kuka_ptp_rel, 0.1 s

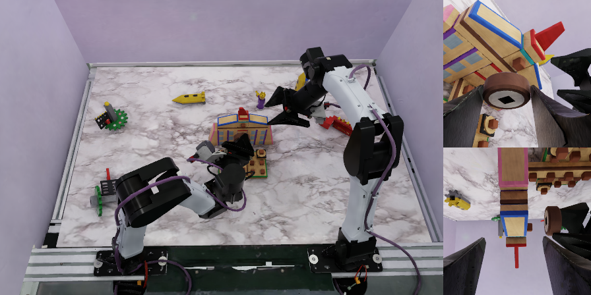R joints 11 120 110 -74 -29 102, 402 -111 157, -1 49 -87, -100 -1 0, 64. L joints -63 110 41 67 -63 -58, 327 -8 125, 100 2 -3, 3 -55 83, 51. Camera -166 52 944, 50 -1 -87, -1 -100 0

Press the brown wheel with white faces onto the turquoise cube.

R: GRIP(65.0)
L: PTP_REL {A1 0.04, A2 -0.06, A3 0.08, A4 -0.38, A5 0.04, A6 -0.22}
L: GRIP(10.8)
